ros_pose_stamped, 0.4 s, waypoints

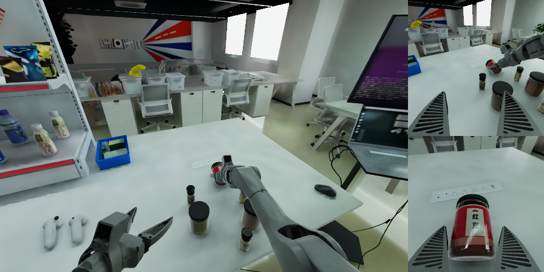R 763 -85 48, 73 7 -67, 10 -100 0, 115. L 380 186 227, 87 -23 -43, -26 -97 -1, 119. Base. Camera 45 26 716, 87 -1 -50, 0 -100 1
right_pose: {position: {x: 0.7627, y: -0.0855, z: 0.0475}, orientation: {x: -0.914, y: -0.045, z: -0.403, w: 0.018}}
right_gripper: {position: 0.1145}
left_pose: {position: {x: 0.3798, y: 0.1857, z: 0.2268}, orientation: {x: 0.837, y: -0.112, z: 0.532, w: 0.067}}
left_gripper: {position: 0.1186}
base: {forward: 0.0000, left: 0.0000, turn_left: 0.000}

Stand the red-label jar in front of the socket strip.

right_pose: {position: {x: 0.7652, y: -0.0806, z: 0.0451}, orientation: {x: -0.914, y: -0.046, z: -0.403, w: 0.018}}
right_gripper: {position: 0.1095}
left_pose: {position: {x: 0.3801, y: 0.1861, z: 0.2270}, orientation: {x: 0.837, y: -0.112, z: 0.532, w: 0.067}}
left_gripper: {position: 0.1185}
base: {forward: -0.0002, left: 0.0002, turn_left: 0.000}
